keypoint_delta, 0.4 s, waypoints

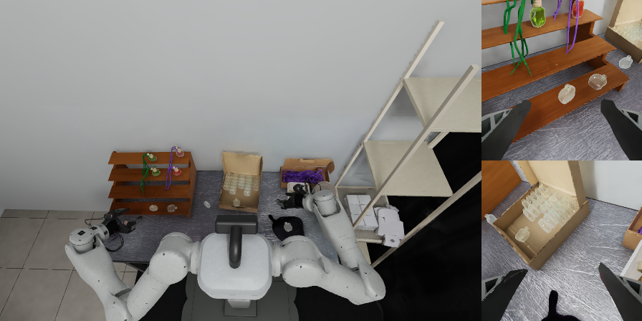R 186 1159 527, -58 69 43, 77 30 56, 82. L -527 1134 440, 42 58 70, 87 -2 -50, 82. Camera 1308, -1 84 54, 100 2 0

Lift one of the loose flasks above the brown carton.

R390495557494490497496520470
